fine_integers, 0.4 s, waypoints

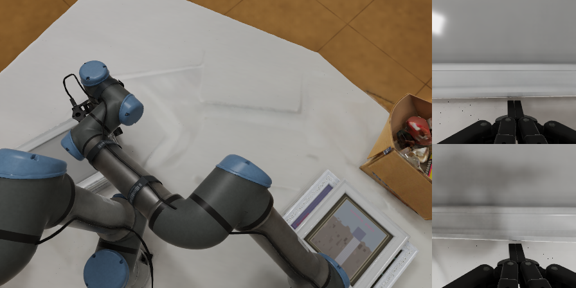R 414 433 67, -20 3 -98, 65 75 -11, 1. L 116 696 69, 7 -20 -98, -66 -74 11, 2. Camera 125 -14 1148, 30 9 -95, 28 -96 0
41352,43281,6651,-10447,-27506,625,129,11558,69641,6906,27825,-10377,1993,160

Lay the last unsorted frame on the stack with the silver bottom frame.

42580,42292,15072,-10453,-27503,619,6292,10477,70622,15074,27823,-10364,1903,6246
